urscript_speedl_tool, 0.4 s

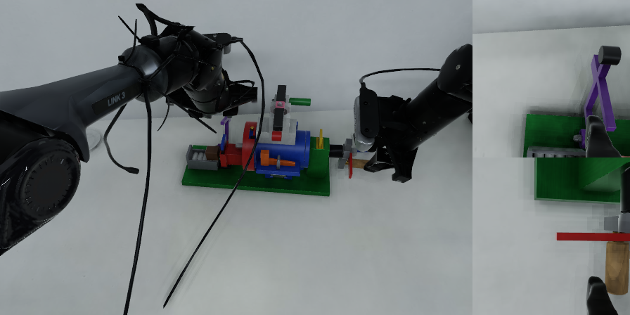R 202 486 461, -31 91 29, 14 -25 96, 31. L -53 433 535, 6 82 57, 100 -2 -7, 28. Camera 547, -4 72 69, 100 5 0

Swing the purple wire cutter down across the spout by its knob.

speedl(in_tool([0.000, 0.000, 0.000, 0.00, 0.00, 0.00]), a=5) # right
rq_move(176) # right
speedl(in_tool([0.009, 0.005, 0.053, -0.03, 0.08, 0.09]), a=5) # left
rq_move(179) # left
